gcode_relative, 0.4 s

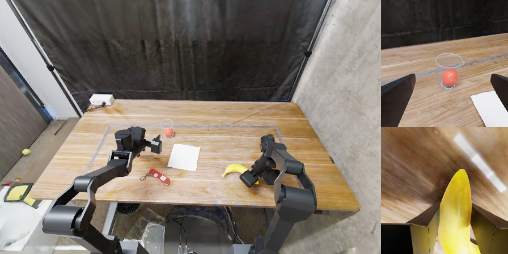R 343 -305 19, 10 11 -99, -65 76 2, 27. L 469 178 169, 91 -31 -28, -33 -94 0, 86. Camera -87 -27 790, 70 2 -71, 2 -100 -1

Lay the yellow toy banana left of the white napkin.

T1 G91 G1 X-0.5 Y-0.4 Z12.5 A0.0 B0.0 C0.0 S0.0
